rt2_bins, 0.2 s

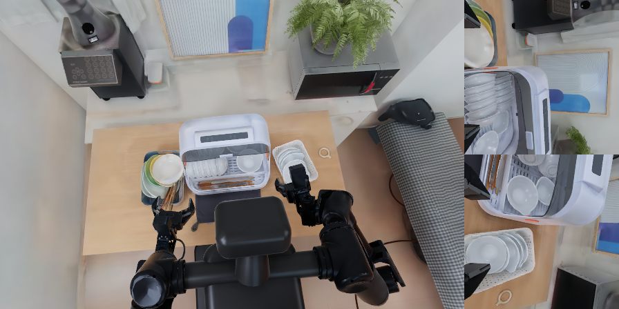R 287 -195 247, 69 4 -72, 14 -99 7, 82. L 257 229 279, 95 -16 -26, -16 -99 -1, 107. Camera 44 30 1294, 32 -2 -95, -9 -100 -2

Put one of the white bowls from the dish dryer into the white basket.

0 147 158 109 124 119 124 138 128 128 128 128 128 128 0
